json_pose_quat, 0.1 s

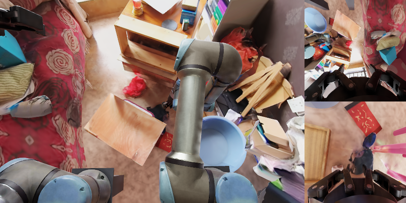R 488 -124 90, -14 23 -96, -39 88 27, 46. L 367 283 965, 48 -2 -88, 0 100 -2, 88. Camera 66 -4 1282, 37 -1 -93, -2 -100 0
{"right": {"position": [0.488, -0.124, 0.090], "rotation": [0.046, 0.206, -0.969, -0.127], "gripper": 0.046}, "left": {"position": [0.367, 0.283, 0.965], "rotation": [0.249, 0.000, 0.968, -0.008], "gripper": 0.088}}

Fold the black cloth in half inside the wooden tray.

{"right": {"position": [0.483, -0.120, 0.055], "rotation": [0.043, 0.206, -0.969, -0.129]}}
